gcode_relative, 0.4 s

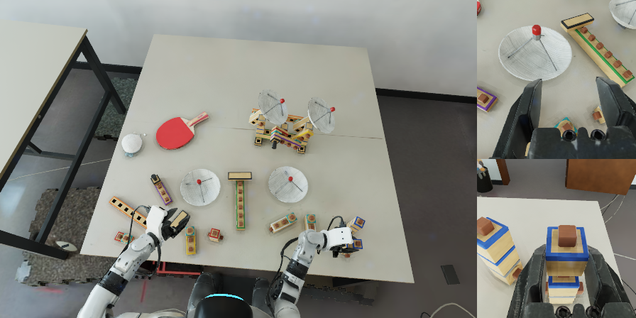R 271 -405 100, 1 -97 -26, -100 -1 1, 31. L 319 182 162, 77 -49 -40, -46 -87 18, 51. Camera 65 -12 1050, 47 2 -88, 6 -100 1

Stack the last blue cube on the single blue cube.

T1 G91 G1 X-0.5 Y0.2 Z-1.7 A0.0 B0.0 C0.0 S0.0
T2 G91 G1 X0.0 Y0.0 Z0.0 A0.0 B0.0 C0.0 S51.4
